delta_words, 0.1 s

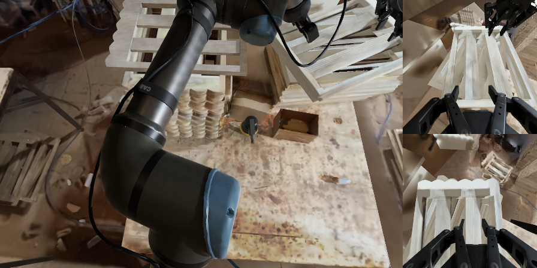R 538 509 554, 27 96 12, 40 0 -92, 47. L 292 504 558, 53 81 23, 40 0 -92, 74. Camera 829, -2 91 41, 100 2 0

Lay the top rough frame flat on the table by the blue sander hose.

R down 9 open 27 L down 9 tipaway 0 open 1
